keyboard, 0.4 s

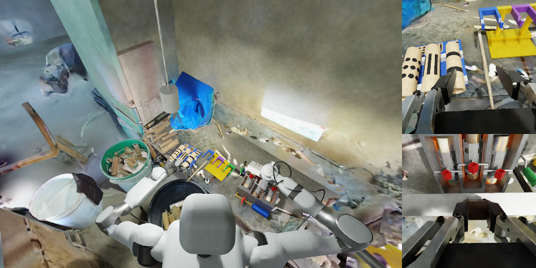R 448 1039 534, 27 88 39, -81 -1 58, 24. L -106 1169 717, 52 60 60, 76 0 -65, 60. Camera 1335, 1 74 67, 100 -1 0

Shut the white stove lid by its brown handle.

R> a27 f62 s38 k1 x7
